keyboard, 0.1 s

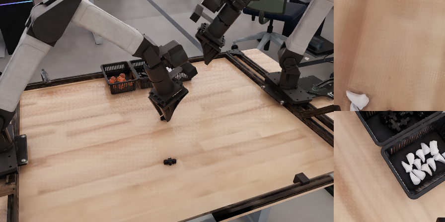R 147 476 994, -53 84 11, 21 0 98, 36. L -8 578 797, 33 92 22, 56 0 -83, 38. Camera 595, 0 57 82, 100 0 0

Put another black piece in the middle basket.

R> z2
